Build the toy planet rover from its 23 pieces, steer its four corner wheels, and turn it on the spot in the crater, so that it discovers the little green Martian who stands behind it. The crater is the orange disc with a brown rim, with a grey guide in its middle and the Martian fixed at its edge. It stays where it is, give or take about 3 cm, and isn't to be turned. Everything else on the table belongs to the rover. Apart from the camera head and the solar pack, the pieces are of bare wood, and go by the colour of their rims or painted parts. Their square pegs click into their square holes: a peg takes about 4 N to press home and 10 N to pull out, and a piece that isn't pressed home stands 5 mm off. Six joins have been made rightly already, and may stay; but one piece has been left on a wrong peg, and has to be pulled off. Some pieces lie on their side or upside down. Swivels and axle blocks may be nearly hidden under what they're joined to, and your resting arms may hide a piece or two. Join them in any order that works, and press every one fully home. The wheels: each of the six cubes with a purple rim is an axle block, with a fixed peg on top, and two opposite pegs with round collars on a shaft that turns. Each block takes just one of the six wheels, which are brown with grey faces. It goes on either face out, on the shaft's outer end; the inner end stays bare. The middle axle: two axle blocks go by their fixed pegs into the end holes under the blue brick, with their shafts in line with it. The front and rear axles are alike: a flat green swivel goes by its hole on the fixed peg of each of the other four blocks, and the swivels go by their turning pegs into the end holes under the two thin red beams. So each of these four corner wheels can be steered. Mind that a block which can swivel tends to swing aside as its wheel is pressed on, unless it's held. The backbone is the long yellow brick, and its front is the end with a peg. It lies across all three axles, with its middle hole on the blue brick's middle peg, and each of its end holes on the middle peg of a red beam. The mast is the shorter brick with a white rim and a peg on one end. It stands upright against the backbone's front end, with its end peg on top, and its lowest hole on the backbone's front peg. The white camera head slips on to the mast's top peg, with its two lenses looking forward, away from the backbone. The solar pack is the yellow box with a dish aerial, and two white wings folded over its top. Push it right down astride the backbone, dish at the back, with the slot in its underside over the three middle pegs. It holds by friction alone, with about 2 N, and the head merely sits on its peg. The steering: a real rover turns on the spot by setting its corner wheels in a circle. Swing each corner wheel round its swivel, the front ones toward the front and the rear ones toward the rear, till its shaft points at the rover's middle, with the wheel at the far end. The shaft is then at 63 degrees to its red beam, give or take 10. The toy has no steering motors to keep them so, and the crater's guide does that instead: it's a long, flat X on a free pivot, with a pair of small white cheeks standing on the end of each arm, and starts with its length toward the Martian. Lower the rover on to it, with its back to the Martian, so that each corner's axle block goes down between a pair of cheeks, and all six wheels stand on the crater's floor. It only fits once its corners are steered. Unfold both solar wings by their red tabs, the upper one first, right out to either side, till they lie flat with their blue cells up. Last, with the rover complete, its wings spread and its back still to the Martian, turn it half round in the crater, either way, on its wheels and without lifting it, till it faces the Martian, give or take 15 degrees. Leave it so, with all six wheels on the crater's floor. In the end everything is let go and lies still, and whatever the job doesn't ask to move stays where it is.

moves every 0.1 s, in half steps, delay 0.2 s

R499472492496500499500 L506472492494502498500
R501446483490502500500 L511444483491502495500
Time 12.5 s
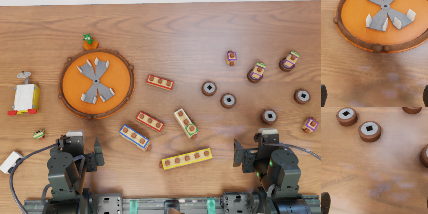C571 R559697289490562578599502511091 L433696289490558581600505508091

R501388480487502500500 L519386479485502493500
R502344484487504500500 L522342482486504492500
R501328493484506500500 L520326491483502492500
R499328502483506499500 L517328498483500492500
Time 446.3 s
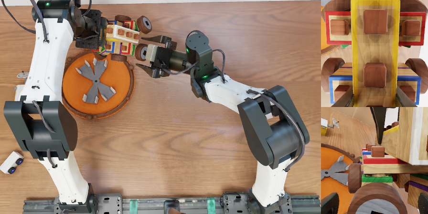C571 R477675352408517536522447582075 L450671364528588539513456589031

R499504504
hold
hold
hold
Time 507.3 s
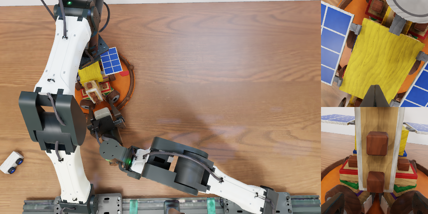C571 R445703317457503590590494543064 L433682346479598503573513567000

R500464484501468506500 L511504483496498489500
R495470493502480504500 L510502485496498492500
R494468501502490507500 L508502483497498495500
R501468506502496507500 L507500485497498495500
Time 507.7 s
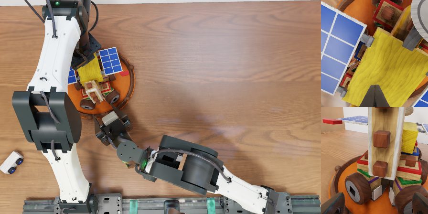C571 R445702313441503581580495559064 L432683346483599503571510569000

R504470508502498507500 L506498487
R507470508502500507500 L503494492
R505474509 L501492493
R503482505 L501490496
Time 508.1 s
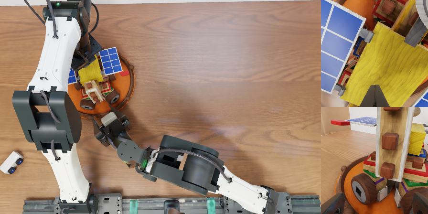C571 R445700313439502579579496561064 L433685344485599501571510570000

R503492502 L500490497
L498488499
L498488499
L498488499
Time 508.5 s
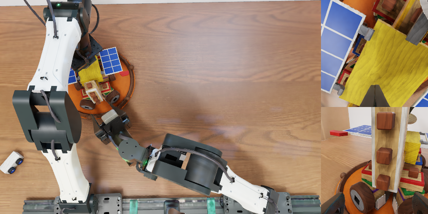C571 R445698313439501579579497561064 L433685344486599501571510570000

L498490499
L497494500
hold
hold
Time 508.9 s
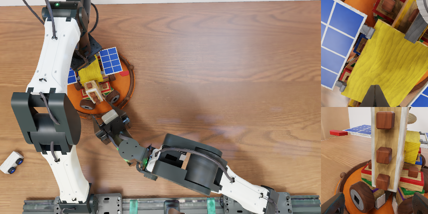C571 R445698313439501579579497561064 L433683344486599502571508570000

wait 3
L493508505501502498500
L488514511504502498500
L486522512
L487526513505504497500
L495526509501504496500
L500524500497504498500
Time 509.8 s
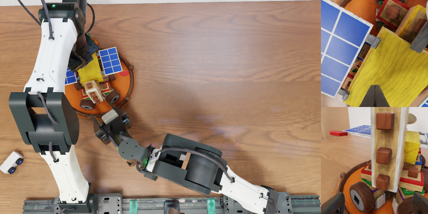C571 R445698313439501579579497561064 L430686345486599504570507571000

L506520499497506498500
L506526499494506498500
L507528501495506496500
L507530501494504498500
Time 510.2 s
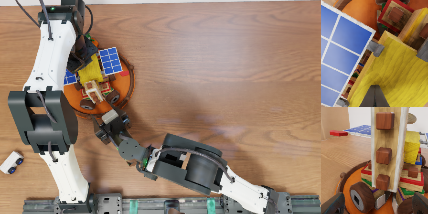C571 R445698313439501579579497561064 L430688345487599503570507571000

L506534499492504497500
L506534499492504497500
L506534499492504497500
L506534499492504497500
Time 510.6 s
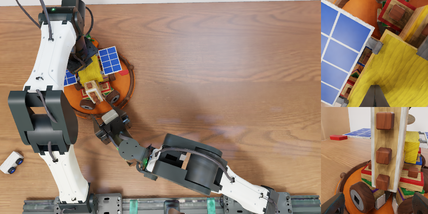C571 R445698313439501579579497561064 L430688344487599502570507571000

L506534499494504498500
L506534499494504498500
L506532499494504498500
L504532498491504498500
L504532498491504498500
L506532499492504497500
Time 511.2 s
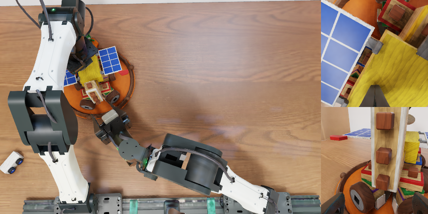C571 R445698313439501579579497561064 L430688344487599503570507571000

L504520498494504498500
L503508500494502498500
L503484500
L500462503498502499500
L483448509507500501514
L467444507509498502514
L427454486508498499529
L396456474511498499520
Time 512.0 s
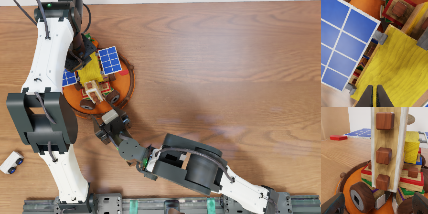C571 R445698313439501579579497561064 L428683342488599499569509572014

L375462449513498500530
L373470435513500500521
L383478422510504500530
L392486417510506500521
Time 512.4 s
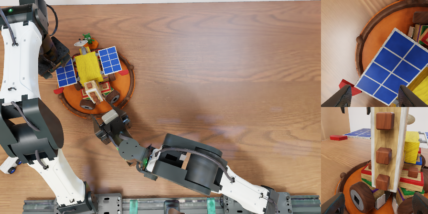C571 R445698313439501579579497561064 L407679334489599502563505577054

L401498409510506500517
L407506401510506503508
L418526391509506505500
L425544385509508505500
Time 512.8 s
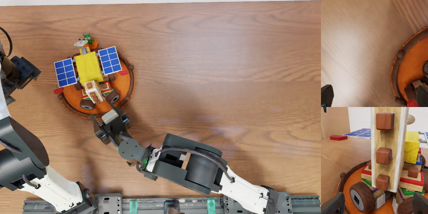C571 R445698313439501579579497561064 L388680318488599506559502581082

L443564376506508505500
L456574368505508507500
L477578365504508508500
L490576364505508509500
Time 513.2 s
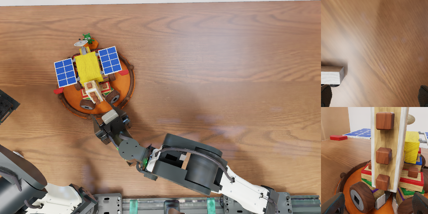C571 R445698313439501579579497561064 L375691295485598510555500584082

L504562391504510508500
L512548417502510507500
L509524463503512505500
L504506488502512504500
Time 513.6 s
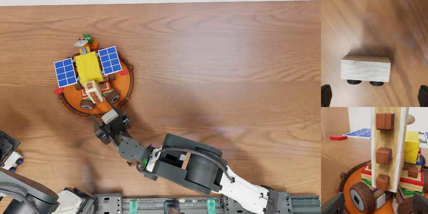C571 R445698313439501579579497561064 L374704273481598511553501585082

L498494506503510505500
L494492508505508504500
L494494508505506504500
L494494508505504504500
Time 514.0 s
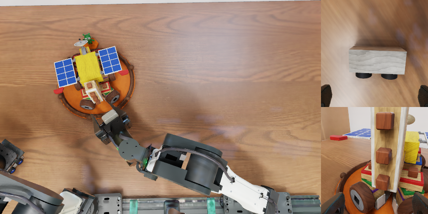C571 R445698313439501579579497561064 L375706271481598511555502583082

L497494508
L499496504
hold
hold
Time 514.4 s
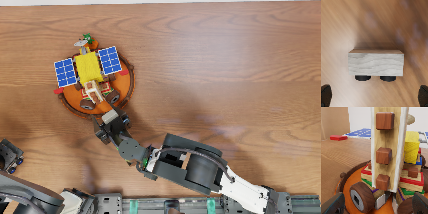C571 R445698313439501579579497561064 L375705272480597513556501583082

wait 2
L497512500
L495520503
L493538502
L495554503497502495500
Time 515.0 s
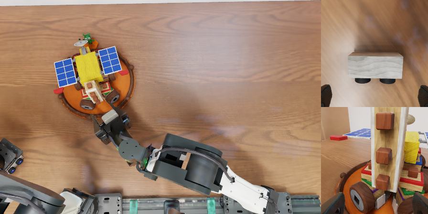C571 R445698313439501579579497561064 L374705272477596514557501582082

L499566502496502492500
L500566500496502492500
L502554501496502492500
L504546498496500492500
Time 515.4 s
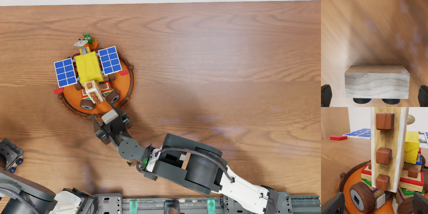C571 R445698313439501579579497561064 L371712274476596515557501582082

L504532498497500495500
L507524498497500495500
L508518496497500495500
L507516498497500495500
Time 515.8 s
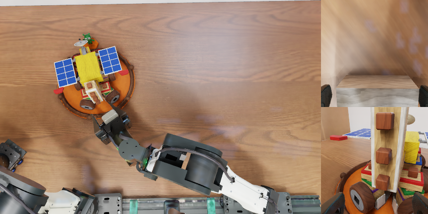C571 R445698313439501579579497561064 L371716274477596515557501582082

L507516498495500493500
L507516498495500493500
L504510498
hold
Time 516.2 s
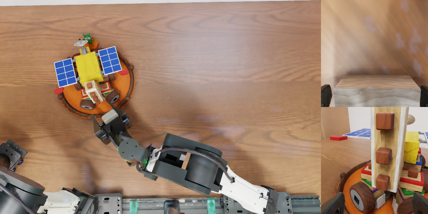C571 R445698313439501579579497561064 L371718274479597514557501582082

hold
hold
hold
L496498499
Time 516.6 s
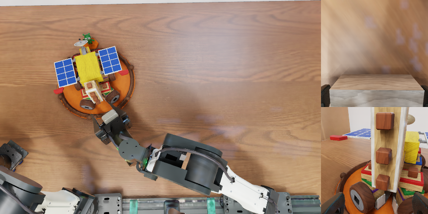C571 R445698313439501579579497561064 L372719273480597513557501582082

L494496501
L494496501
L494496501502498501460
L493496502502498501460
L496496502502500501460
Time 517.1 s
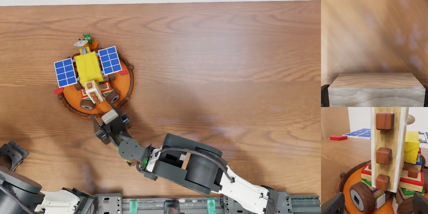C571 R445698313439501579579497561064 L372719273480597513557501582065

L496498502502500501460
L499498502502500501460
hold
hold
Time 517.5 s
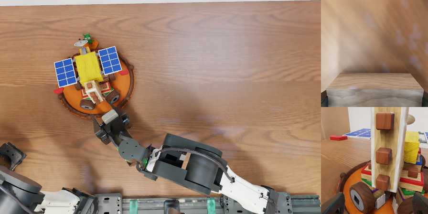C571 R445698313439501579579497561064 L372718273480597513557501582066

R519480502503490492500 L499488502
R540458504507482485500 L499478502
R566430507513466474500 L496452505
R577414502519452466500 L491426511
R563428494520446468500 L487396538504506508490
R541446484522444472500 L489384563505512509490
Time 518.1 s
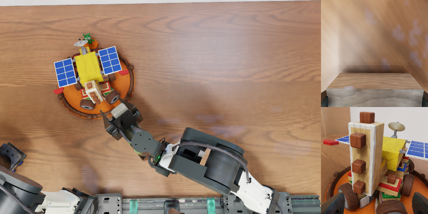C571 R459688317433506574573488568064 L373714273484598511557500582066

R508484473515456478500 L502380594505518509490
R491508470508468483500 L514380611505520509490
R484518472504478488500 L533378616504520508490
R491520483502488491500 L544380612505520507490
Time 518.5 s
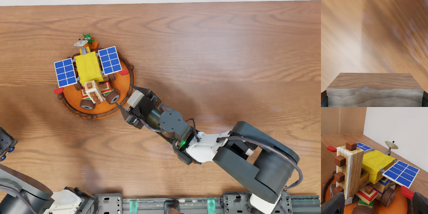C571 R465679318420506560557476578064 L375696287485598514566500575066

R494516488501492493500 L561386600503518505490
R496514492499496494500 L572392593502518504490
R498514496 L591408582500518503490
R498508499 L599422578500520503490
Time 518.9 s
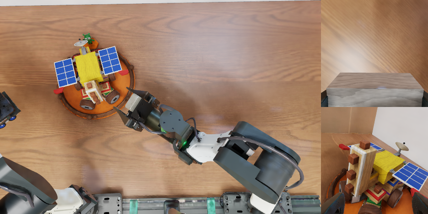C571 R464680316418508556553475581064 L386675305486597517577500564066

R498508499 L616446569500522503490
R498508499 L626462567500522503490
R500506500 L640478552499524502490
R500506500 L643482545499524502490
